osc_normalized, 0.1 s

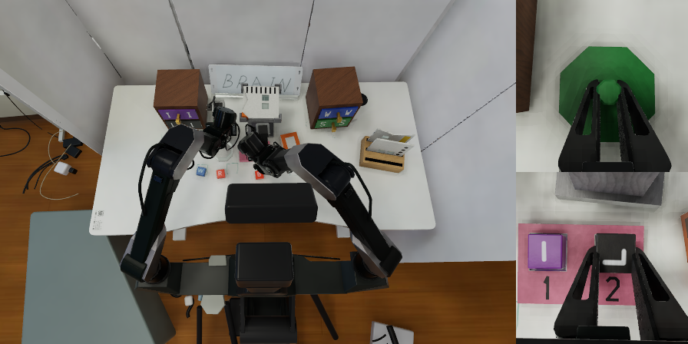R 399 -15 41, 65 2 -76, 3 -100 0, 29. L 508 133 22, 71 1 -71, 2 -100 0, 18. Camera -10 8 983, 32 0 -95, -2 -100 0

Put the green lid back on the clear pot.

[-0.006, 0.006, -0.006, -0.015, 0.000, 0.012, 1.00, 0.002, -0.007, 0.041, -0.002, -0.004, -0.008, 1.00]
